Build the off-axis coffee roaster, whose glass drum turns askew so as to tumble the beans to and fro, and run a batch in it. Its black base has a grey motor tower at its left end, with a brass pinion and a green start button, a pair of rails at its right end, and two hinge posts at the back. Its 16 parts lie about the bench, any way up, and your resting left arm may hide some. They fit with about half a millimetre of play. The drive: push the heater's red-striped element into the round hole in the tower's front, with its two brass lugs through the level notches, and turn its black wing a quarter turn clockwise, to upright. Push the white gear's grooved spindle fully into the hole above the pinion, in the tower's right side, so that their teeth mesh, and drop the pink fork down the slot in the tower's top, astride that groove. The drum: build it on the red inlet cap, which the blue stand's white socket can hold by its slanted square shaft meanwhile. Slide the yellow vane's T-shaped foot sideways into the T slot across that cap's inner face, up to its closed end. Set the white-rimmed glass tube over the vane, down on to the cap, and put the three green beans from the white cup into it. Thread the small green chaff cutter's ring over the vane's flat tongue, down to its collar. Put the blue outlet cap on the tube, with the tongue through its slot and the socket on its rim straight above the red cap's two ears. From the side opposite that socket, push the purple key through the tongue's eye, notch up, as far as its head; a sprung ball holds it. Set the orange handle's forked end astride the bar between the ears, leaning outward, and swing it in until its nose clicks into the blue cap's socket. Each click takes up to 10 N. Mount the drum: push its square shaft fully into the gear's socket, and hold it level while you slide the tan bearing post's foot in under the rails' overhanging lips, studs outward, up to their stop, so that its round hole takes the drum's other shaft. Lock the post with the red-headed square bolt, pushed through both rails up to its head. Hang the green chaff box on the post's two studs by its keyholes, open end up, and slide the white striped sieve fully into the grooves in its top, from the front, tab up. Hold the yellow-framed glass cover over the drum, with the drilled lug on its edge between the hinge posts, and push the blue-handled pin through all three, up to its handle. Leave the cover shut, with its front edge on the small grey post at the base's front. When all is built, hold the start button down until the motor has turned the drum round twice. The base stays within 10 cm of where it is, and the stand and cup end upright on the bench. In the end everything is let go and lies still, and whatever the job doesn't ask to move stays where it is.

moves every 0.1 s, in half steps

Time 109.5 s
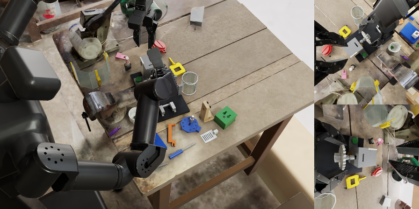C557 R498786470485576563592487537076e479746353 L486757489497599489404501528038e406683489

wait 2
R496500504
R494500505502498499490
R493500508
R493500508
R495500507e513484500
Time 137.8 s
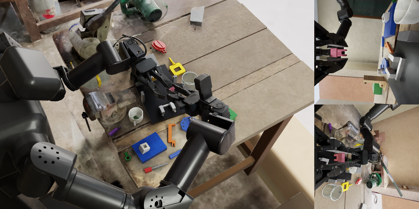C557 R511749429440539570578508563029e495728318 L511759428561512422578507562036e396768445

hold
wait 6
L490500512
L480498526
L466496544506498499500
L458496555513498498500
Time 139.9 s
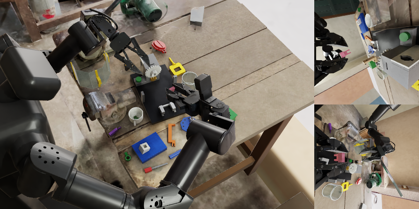C557 R511749429440539570578508563030e495728318 L489754454569541440572461557037e376766460

L462496540538498490500
R489506528499504498490 L464498536532496493500
R480510557498508496490 L471500531526496494500
R467512568498506496490 L473498527526498494500e454484523
R466514566497506495490 L473500527524498495500e451480527
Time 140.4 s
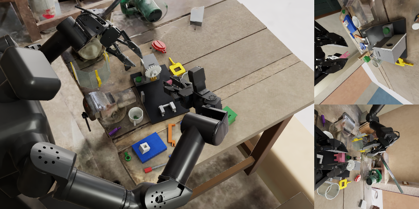C557 R508750438445540573581506558030e495729321 L482751463574550455567440545037e366764465

R469514567496508496490 L471500526525498496500
R466512566496508497490 L472500525525498496500
R466512566498508496490 L473498527526498494500
R467514568497508495490 L473498527526498494500
R466514566496506496490 L472500525524498495500e451478514
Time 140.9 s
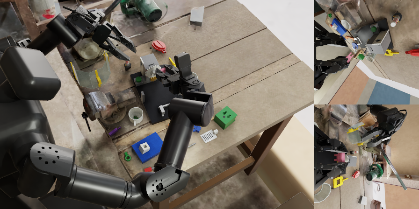C557 R503753456454544577587504550030e494731330 L476750470578554468562428530037e356761468

R466512566496506497490 L474498524524498495500e449476515
R470514569498508496490 L471502526525498496500
R471516566496508496490 L472500525525498496500
R471516562496506496490 L474500524522498495500
R473514554498506496490e483510547 L477500521521498496500
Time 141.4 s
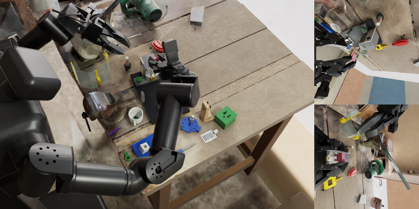C557 R496756474463548579591501542030e492732343 L469748477582555483557419513037e345757468

R479516542497506499490e485510537 L480502517516498496500e466486499
R481512534498504501490 L484500513514500497500e470486499
R488510524 L487504509511500499500
R490516516499502498490 L488500511511500499500
R495520512 L486500512513498498500
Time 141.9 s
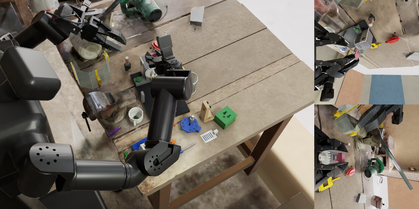C557 R493758481466549580592500539030e489733349 L466747481584554490555416504037e340755467

R491522509 L488498511512498496500
R490520507 L488500506510500497500
R492520506e502494504 L489502510510500497500
R493520508497500499490e502492504 L489500510510500497500
R500520504 L490502507508500498500
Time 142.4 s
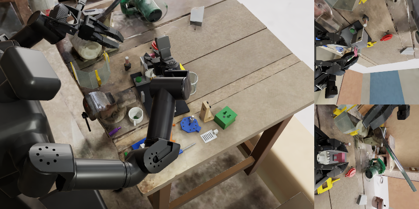C557 R492761482466549580592500539030e489733350 L463746483585552495552415497037e337755465

R497510504 L493502504
R496506502
R497504499
R497504499
R497504499
R498506501
R498506501
R497504499
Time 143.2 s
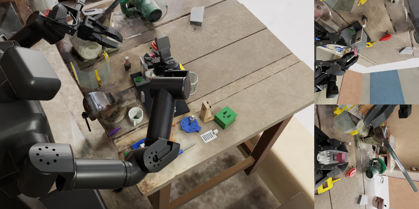C557 R492762483467550580592500539030e489733350 L462747484585552496552415495037e336755465

R496502500
R496502500
R498504501
R498504501
R497504499
R497502499
R497502499
R497506499
R497510499499502503490
R497512499
R497512499
R498508501
R500508500
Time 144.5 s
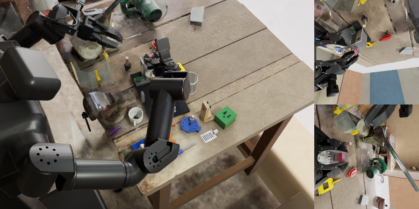C557 R492763483467550580593501538030e489733350 L462747484585552496552415495037e336755465

R497506499
R496506500e506492495
R496506500e507490496
R502508499
R503508501
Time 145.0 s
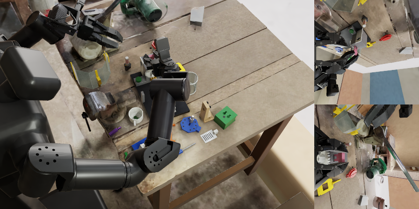C557 R492764483467549580593501538030e489732350 L462747484585552496552415495037e336755465

R502508499
R500506500
R497506499
R497506499
R497506499
R497506499
R497506499
R497506499
R497506499
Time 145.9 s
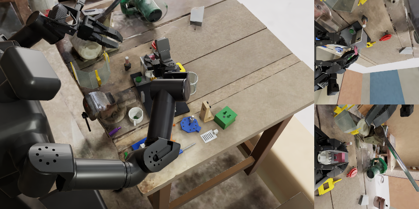C557 R492765483467549580593501538030e489732350 L462747484585552496552415495037e336755465

R497504499
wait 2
R498506501
R498510501
R497514499
R497516499
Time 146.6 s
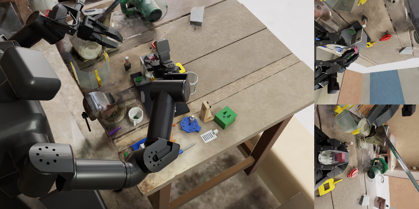C557 R492767483467550580593501538030e489733349 L462747484585552496552415495037e336755465

R498512501
R498512501
R498510501
R499508498
R499504498
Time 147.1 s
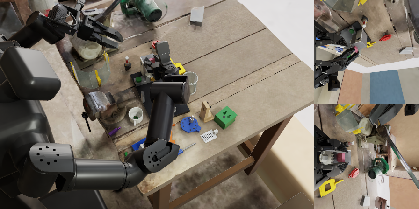C557 R492769483467550580593501538030e488734349 L462747484585552496552415495037e336755465

Re507490496
R497504499e507488496
R497504499
R498504501
hold
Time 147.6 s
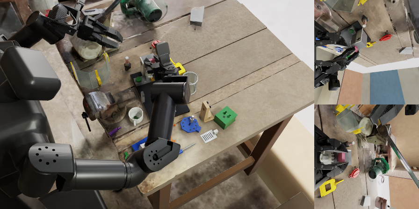C557 R492770483467550580593501538030e489733349 L462747484585552496552415495037e336755465

R498502501
R498502501
R497504499
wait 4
R498506501
R498512501
R497514499
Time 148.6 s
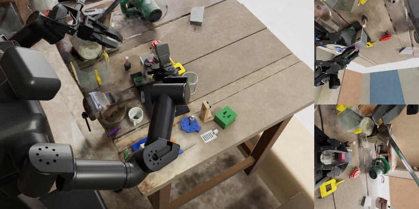C557 R492771483467550580593501538030e489733349 L462747484585552496552415495037e336755465

R497514499
R498510501
R498506501
R499504498
R499504498
R500504500
R500504500
R497504499
R497504499
R500504500
R500504500
R497504499
R497504499
R500504500
R500504500500500500516
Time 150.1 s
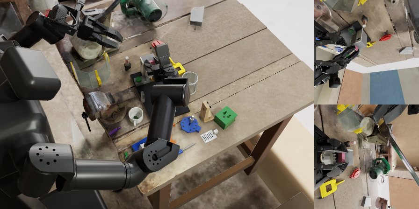C557 R492772483467549580593501538030e489734349 L462747484585552496552415495037e336755465

R499504498500500500516
R499504498500500500514
R503500501500500500506
hold
hold
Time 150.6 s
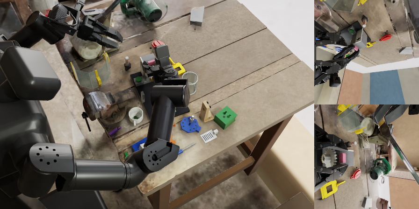C557 R491773483466549580592501538044e488734349 L462747484585552496552415495037e336754465

R501496502
R501496502
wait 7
R504494491 L515520517511506508540
R508488480 L531540536523512515540
R513488482 L527528531520508512540
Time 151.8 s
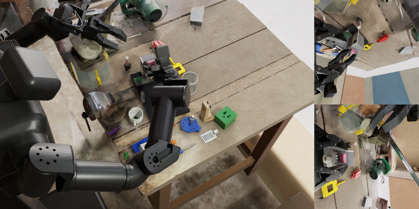C557 R492772481466549580592501538045e489734347 L466752488582557497556419485070e338750471

R522486478502502499500 L527526531519510511538
R527482469502504499500 L533536539523514515527
R525488474 L524526535520508512516
R540498486504514494500 L526522534522510512506
R561506492508522489500 L535536538525514514500
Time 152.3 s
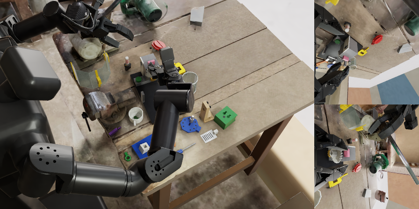C557 R500768477475548584595496531045e491734341 L472761495574567500563430465103e344742482

R548510489505516493500 L527526536519508511500
R546514493505516493500 L529520535519510511500
R559512502508522489500 L534534541525514514500
R544514498505516493500 L530518537519508511500
R516510496501506497500 L531516534518508509500
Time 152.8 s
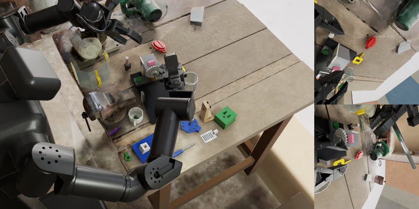C557 R512770476491545589598487517045e490737338 L479770503566575506566446448103e355737489

R505504497 L537530542524512512500
R503502496 L531520529518510509500
R503502496 L535514529518510509500
R504502498 L537530542524512512500
R504502498 L532520528518510509500
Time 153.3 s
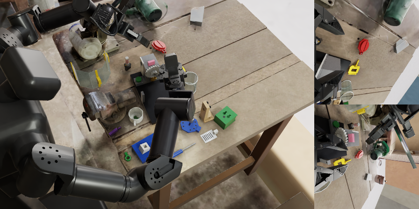C557 R512771476491545589598487516045e490737338 L486779512558580514565465432103e369736491

R504502498 L532516528518510509500
R504502498 L538530539524512512500
R504502498 L531522527516510510500
L533518526516510510500
L535526538522510512500
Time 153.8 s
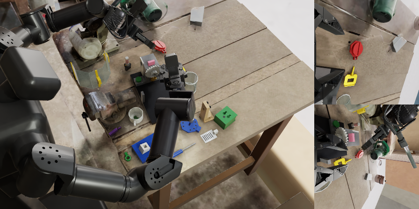C557 R512771476491545589598487516045e490737338 L492787521551583524560485422103e381735491

L533522526516510510500
L528516520512506505500
L523516520509504504500
L518518513506504504500
L515514512506502504500
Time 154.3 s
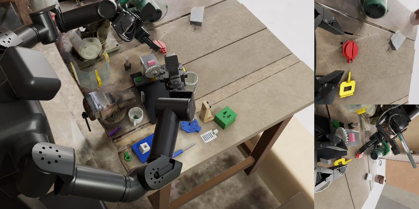C557 R512771476491545589598487516045e490737338 L498794525548583529557496418103e390733489

L513510512
L513508507503502501500
L510506511504502500500
L509506509505502502500
L509506509
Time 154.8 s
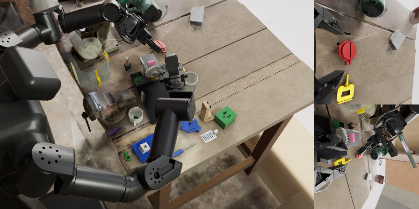C557 R512771476491545589598487516045e490737338 L500797527547583530555499417103e393733489

L510504506
L505500506
L502498504
L502496504
L502498504
L502498504
L501496502
L501496502
L501496502
L500498504
L500498504
L500498504
L500498504
L500498504
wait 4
L507510505501502502500
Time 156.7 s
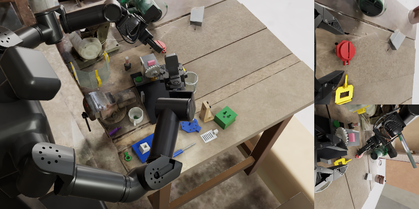C557 R512771476491545589598487516045e490737338 L501797528547583531555499417103e394732488

L513520509
L514518502
L512514501
L510514502
L510512502
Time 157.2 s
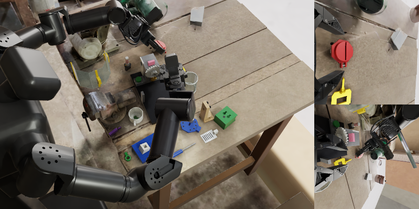C557 R512771476491545589598487516045e490737338 L503802530547583531555500416103e398732487

L509510500
L509510500
L510512502
L509512500
L506506499502500499460
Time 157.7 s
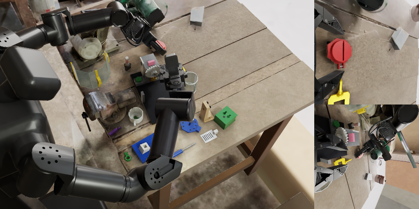C557 R512771476491545589598487516045e490737338 L505804531547583531555500416103e401731486

L503502496502500499460
L500502496500500500460
L496506497498500501460
L498504496498500501460
L498504496499500503460
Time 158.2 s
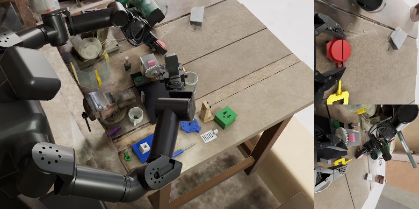C557 R512771476491545589598487516045e490737338 L506804531547582532555501416087e401732486

L496504497
L498504496
L498504496
L498504496
L498504496
L498504496
L498504496
L498504496
L498504496
L498504496
L499504498
L499504498
L499504498
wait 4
R505496470 L499492498
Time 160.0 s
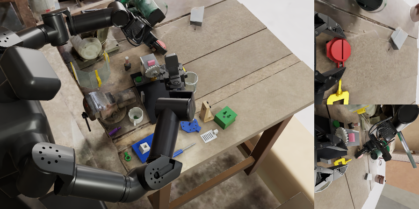C557 R512771476491545589598487516045e490737338 L506804531547583532555501416087e401731485

R510494441501502502500 L499480498
R518494433 L500472500
R516494434 L504452500504500494490
R512490431501502502500 L511436495505500493490
R513490433 L507440492505500493490
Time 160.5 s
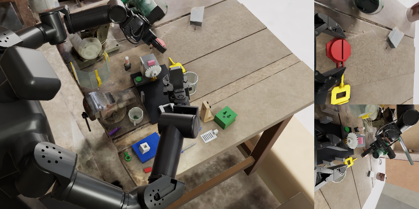C557 R516769460492545589598488515045e491736322 L505798528546583532554502416087e399731487

R512492436499502503500 L508440476507502492490
R512492436 L506440463509502491490
R514492435 L508440453510504488490
R509496460e490504467 L507460474506502490490
R509494460501502502500e487504466 L505462475507502492490
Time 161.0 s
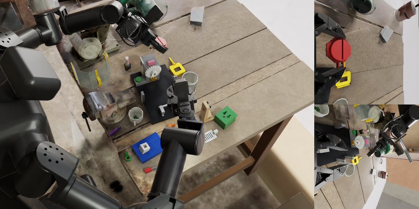C557 R520767445493545589598489514045e490735309 L506786519553578535552503414087e393734488

R505492448 L504450464509502491490
R516492434501502502500 L510440448509504487490
R509496460 L506460472506500490490e492518493
R509496460 L505462470507500492490e495518491
R507492447501500502500 L506452459509502491490
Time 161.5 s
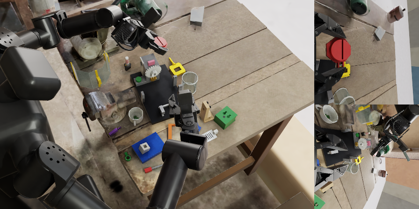C557 R521766433492544589599491513045e487732299 L507777510557572540551507414087e391737487

R516492434499504503500 L511442443509506487490
R508496458 L507460470506502490490
R507494461 L506462468505502493490
R507492447 L507448461509502491490
R516492434501502502500 L510438445509504487490
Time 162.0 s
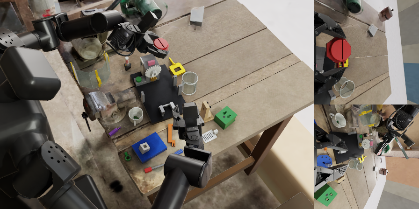C557 R525763418493544590599493511045e484727287 L508765497564564543548510413087e390740485

R509498460 L508458467506502490490
R509498460 L507462465506502490490
R509492446501502502500 L505452457510502488490
R517492431 L509446442510504488490
R506498459 L507464465507502492490e513512487
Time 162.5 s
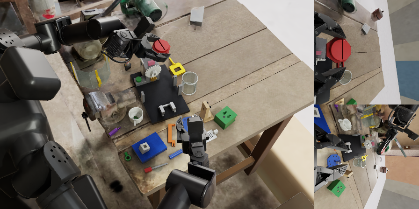C557 R528762405494543590599493509045e480721279 L509757486569556545546513412087e392742483

R502502486 L509468460506502490490e512518483
L507468447509502487490
L509466428511506486490
L504480455507504492490
L506486454508504489490
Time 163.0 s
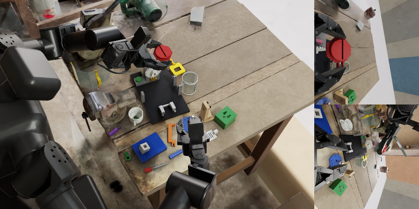C557 R528762404494544590599494509045e480720278 L511751474575547547545517412087e395746479

L506488445512502487490
L507496420512506487490
L504494451506504490490e507528470
L504498451506504490490e505532466
L504496442509502487490
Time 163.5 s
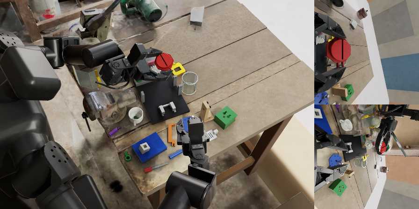C557 R528762404494543590599494509045e480720278 L512751460580534549544521413087e396753472

L506504419510506488490
L504500451507504492490
L503500453507504492490e500526464
L505496444511504486490e499532453
L504506424507506487490
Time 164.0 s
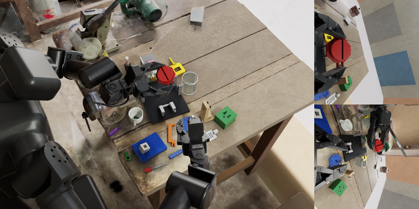C557 R528762404494543590599494509045e480720278 L513752447584523549543526414087e396759464

L502504450505504493490
L503498462505502493490
L504494469505500493490e501516470
L504496464505502493490e500518469
L502500472502502495490
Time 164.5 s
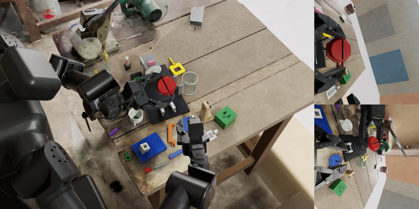C557 R528762404494543590599494509045e480720278 L514753435587516548542529414087e397763456

L501500479502502495490
L502494486502500495490
L503494487503500496490
L504492489502500495490e498508483
L504492489502500495490e495510482
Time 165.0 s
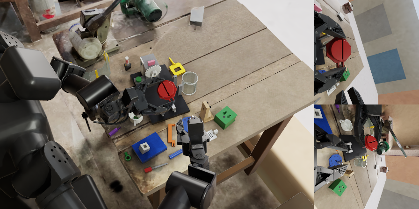C557 R528762404494543590599494509045e480720278 L514754430588512547542530414087e397764454

L501498488501500497490
L502494495
L500492500
L500492504
L500492504
L500490504
L501490506
L501490506
L502490504
L502490504
L501490506
L501490506
L501490506
L501490506
L501490506
